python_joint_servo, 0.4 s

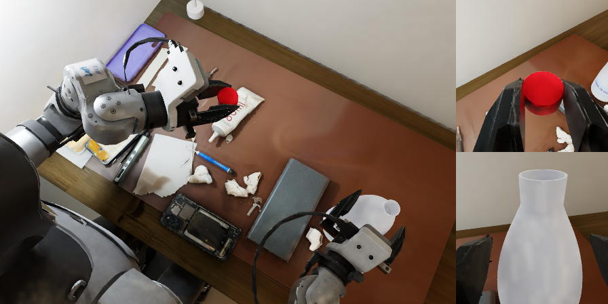R joints 25 -53 -25 -18 63 1 -10, 275 -381 191, 96 -28 -10, -28 -96 0, 79. L joints -79 13 -22 -14 -110 68 79, 304 -96 291, 70 -63 -35, -67 -74 0, 29. Camera 88 -199 755, 29 14 -95, 45 -89 1
right.servo_j([0.434, -0.919, -0.432, -0.313, 1.105, 0.025, -0.175])
right.gripper.move(0.079)
left.servo_j([-1.381, 0.228, -0.381, -0.248, -1.928, 1.194, 1.381])
left.gripper.move(0.029)

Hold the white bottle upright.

right.servo_j([0.429, -0.920, -0.432, -0.309, 1.105, 0.025, -0.175])
right.gripper.move(0.076)
left.gripper.move(0.000)
